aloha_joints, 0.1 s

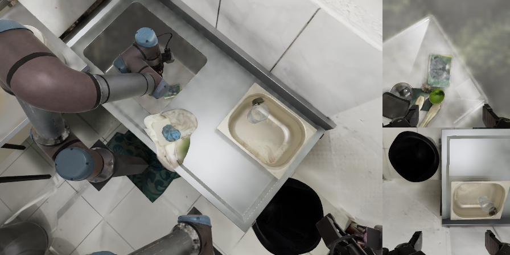R joints 46 -120 91 -80 -71 -40, 374 -345 1410, 45 1 -89, 0 100 1, 88. L joints 88 -64 121 -143 -97 -147, 483 379 839, -8 -11 -99, -56 -82 14, 88. Camera 264 -24 1893, 13 12 -98, 66 -75 0
[1.543, -1.112, 2.112, -2.500, -1.694, -2.557, 1.00, 0.801, -2.100, 1.592, -1.396, -1.239, -0.706, 1.00]

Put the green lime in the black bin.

[1.692, -0.868, 2.053, -2.614, -1.781, -2.542, 1.00, 0.801, -2.100, 1.592, -1.396, -1.239, -0.706, 1.00]
